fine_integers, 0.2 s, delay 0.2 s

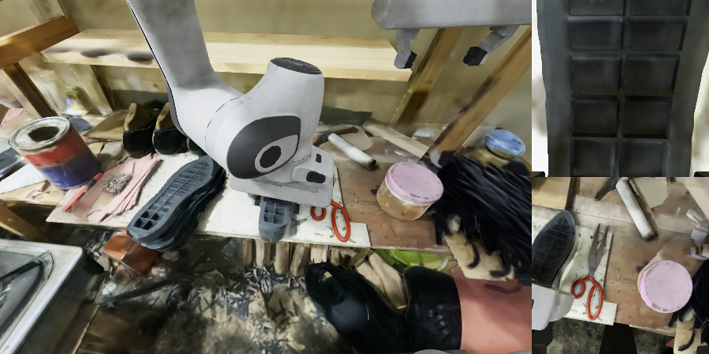R 334 -224 329, 2 -1 -100, 4 -100 1, 78. L 328 -30 35, -6 6 -100, -26 -97 -4, 77. Camera 39 7 437, 68 -3 -74, -4 -100 0
33363,-22404,32855,31313,566,313,7800,32828,-3010,3507,-30659,3970,989,7717

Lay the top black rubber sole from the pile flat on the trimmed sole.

33359,-22404,32851,31313,566,311,7800,32874,-3123,7178,-30640,3966,1033,7774
